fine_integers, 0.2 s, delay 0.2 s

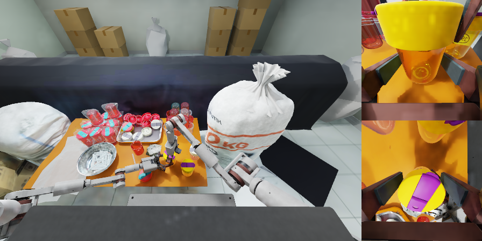R 490 52 87, -1 -1 -100, -94 34 0, 74. L 500 73 47, 38 -88 -29, -92 -40 1, 71. Base. Camera 115 -1 842, 68 1 -73, 0 -100 0
49025,5211,8701,17946,-25625,138,7351,49980,7285,4742,17608,-11435,13042,7075,0,0,0

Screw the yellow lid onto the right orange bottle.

49018,5243,8629,17931,-25641,133,7820,49649,7078,4520,17666,-11669,12986,4692,0,0,4
